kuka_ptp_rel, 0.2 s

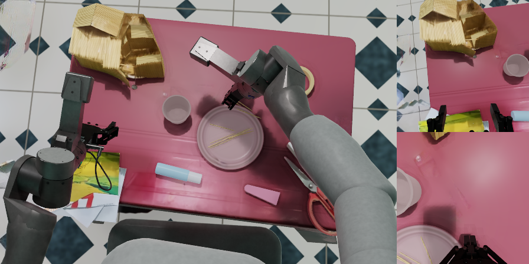R joints 50 5 -80 -28 25 34 32, 498 -58 23, 13 22 -97, 85 -52 -1, 0. L joints 20 17 9 -119 -25 61 16, 370 221 170, 57 -7 -82, -13 -99 0, 70. Camera 93 -13 1279, 24 2 -97, 7 -100 0

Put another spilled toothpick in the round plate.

R: GRIP(0.0)
L: GRIP(70.2)
